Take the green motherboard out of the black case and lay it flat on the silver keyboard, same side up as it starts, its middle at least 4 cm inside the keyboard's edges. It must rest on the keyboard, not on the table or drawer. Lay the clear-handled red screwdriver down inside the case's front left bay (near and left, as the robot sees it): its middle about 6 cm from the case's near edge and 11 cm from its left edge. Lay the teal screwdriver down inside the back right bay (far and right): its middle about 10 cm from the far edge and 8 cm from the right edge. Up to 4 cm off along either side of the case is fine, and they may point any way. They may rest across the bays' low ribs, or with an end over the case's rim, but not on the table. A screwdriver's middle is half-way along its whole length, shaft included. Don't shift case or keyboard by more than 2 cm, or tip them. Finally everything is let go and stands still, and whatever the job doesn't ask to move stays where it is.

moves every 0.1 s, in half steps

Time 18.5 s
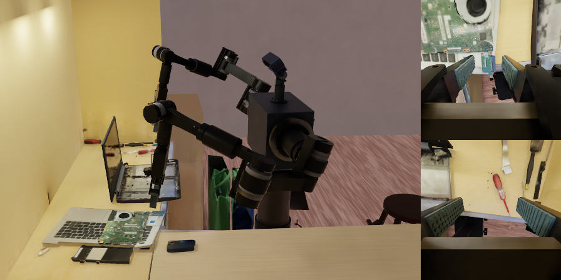C520 R437680766478598497485499599086 L449695617483599503508498600047 E500536

L533422413497466490500
L559384380500450486500
L553402408501460490500
L523458462500484496500
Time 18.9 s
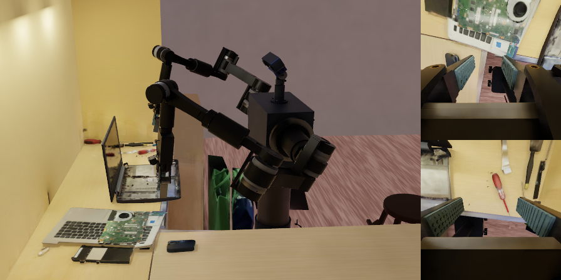C520 R437680767478598497486499599086 L459676598491600499480499598047 E500536

L505492495
hold
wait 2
R499510510504496499500
R497536540512488497500
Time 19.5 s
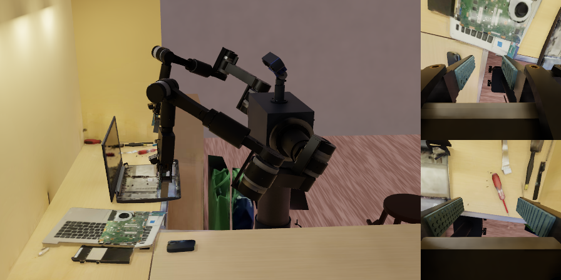C520 R436682768479598499482497598086 L459676597491600499479499598047 E500536

R495566574519480494500
R498582595524474489500
R506584597526474487500
R510570584524478489500
